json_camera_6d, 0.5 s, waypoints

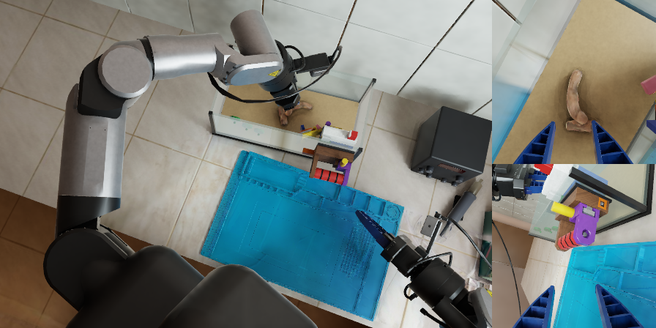R 261 119 943, -62 -65 43, 46 14 88, 38. L 115 -169 1026, 35 16 92, 27 92 -27, 34. Camera 1055, 0 -27 -96
{"right": {"position": [0.261, 0.119, 0.943], "rotation": [0.633, -0.744, -0.216, 0.460, 0.137, 0.878], "gripper": 0.038}, "left": {"position": [0.115, -0.169, 1.026], "rotation": [0.895, -0.348, -0.279, 0.275, 0.923, -0.269], "gripper": 0.034}}

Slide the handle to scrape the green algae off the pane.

{"right": {"position": [0.261, 0.119, 0.943], "rotation": [0.633, -0.744, -0.215, 0.459, 0.137, 0.878], "gripper": 0.038}, "left": {"position": [0.106, -0.184, 0.968], "rotation": [0.892, -0.349, -0.289, 0.275, 0.924, -0.266], "gripper": 0.034}}
